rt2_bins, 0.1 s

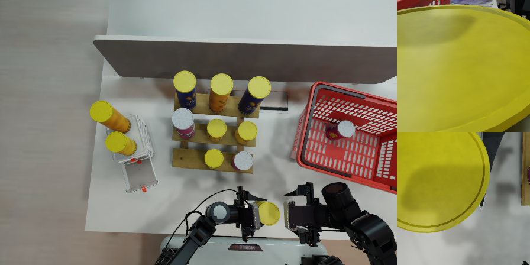R 230 -82 302, -2 53 -85, 100 0 -2, 87. L 218 -23 236, 9 -98 -20, -100 -10 2, 66. Camera 315 193 1079, 19 1 -98, 4 -100 -1

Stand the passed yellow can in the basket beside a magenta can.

0 127 138 125 129 128 129 1 128 126 127 128 128 128 181
